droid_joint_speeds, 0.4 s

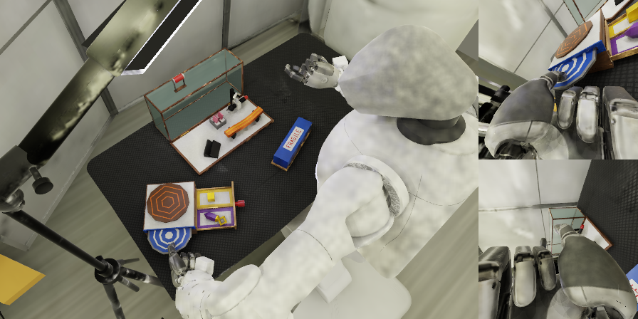R joints 6 -31 79 110 135 -31 1, 496 -143 233, 99 7 -11, -1 -78 -62, 34, tips -42 -76 200, -38 -115 199, -18 -77 99, 1 -78 93, 19 -85 82. L joints 57 -94 -25 88 51 20 2, 307 531 59, 94 -35 -1, -2 -4 -100, 3, tips -39 91 189, -40 101 190, -21 74 101, -1 77 95, 18 83 84. Camera -48 557 1043, 40 -33 -86, -64 -76 0

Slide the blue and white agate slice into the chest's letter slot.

[0.00, 0.00, 0.00, 0.00, 0.00, 0.00, 0.00, 0.63, 0.000, 0.000, 0.000, 0.000, 0.000, 0.000, 0.000, 0.000, 0.000, 0.000, 0.000, 0.000, 0.000, 0.000, 0.000, 0.02, 0.02, 0.02, 0.02, 0.00, -0.05, 0.01, 1.00, 0.000, 0.000, 0.000, 0.000, 0.000, 0.000, 0.000, 0.000, 0.000, 0.000, 0.000, 0.000, 0.000, 0.000, 0.000]
